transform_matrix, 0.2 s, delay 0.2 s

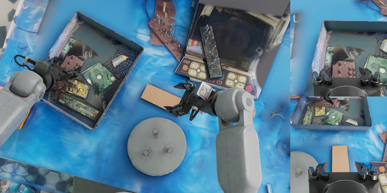R 447 -66 89, 19 54 -82, 94 -34 0, 76. L 541 290 37, 58 -22 -79, -35 -94 0, 78. Camera 115 -20 1451, 23 3 -97, 11 -99 0
right matrix: 0.277 0.941 0.193 0.447 0.768 -0.338 0.545 -0.066 0.578 -0.002 -0.816 0.089; gripper: 0.076
left matrix: 0.738 -0.352 0.576 0.541 -0.276 -0.936 -0.218 0.290 0.616 0.002 -0.788 0.037; gripper: 0.078

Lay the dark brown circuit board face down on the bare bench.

right matrix: 0.277 0.941 0.195 0.446 0.769 -0.339 0.542 -0.067 0.576 0.000 -0.818 0.089; gripper: 0.077
left matrix: 0.738 -0.352 0.576 0.543 -0.275 -0.936 -0.219 0.288 0.616 0.003 -0.788 0.033
